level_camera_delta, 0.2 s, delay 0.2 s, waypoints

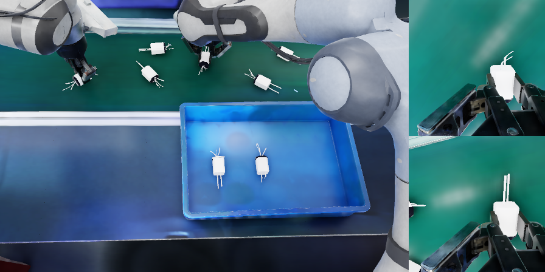R 48 842 675, 0 100 0, 99 0 -17, 27. L -282 824 588, -2 100 0, 68 1 -73, 27. Camera 857, 5 89 45, 100 -5 0

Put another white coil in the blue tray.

R502446498499501500474 L531398473500522498473
